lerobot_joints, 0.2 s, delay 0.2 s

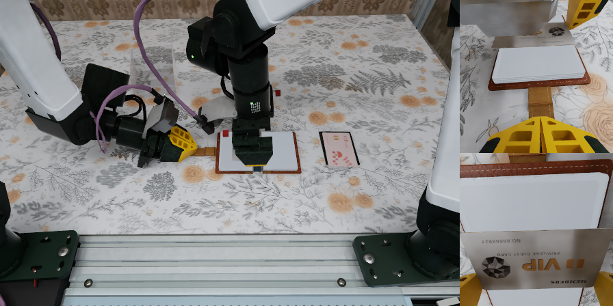R joints 46 109 70 -55 6 -37, 215 -71 35, 3 -10 -99, 100 -4 3, 85. L joints -28 114 25 43 59 45, 216 54 13, -3 -93 -37, -100 5 -4, 0. Camera -161 -33 457, 63 2 -77, 0 -100 -2
{"right_j1.pos": 46.3, "right_j2.pos": 108.8, "right_j3.pos": 69.9, "right_j4.pos": -54.6, "right_j5.pos": 5.6, "right_j6.pos": -36.9, "right_grip.pos": 91, "left_j1.pos": -27.7, "left_j2.pos": 113.8, "left_j3.pos": 24.6, "left_j4.pos": 43.4, "left_j5.pos": 59.0, "left_j6.pos": 44.6, "left_grip.pos": 0}

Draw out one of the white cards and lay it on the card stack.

{"right_j1.pos": 46.4, "right_j2.pos": 108.0, "right_j3.pos": 69.3, "right_j4.pos": -54.5, "right_j5.pos": 5.8, "right_j6.pos": -37.3, "right_grip.pos": 87, "left_j1.pos": -27.8, "left_j2.pos": 113.7, "left_j3.pos": 23.9, "left_j4.pos": 40.7, "left_j5.pos": 57.5, "left_j6.pos": 44.3, "left_grip.pos": 0}
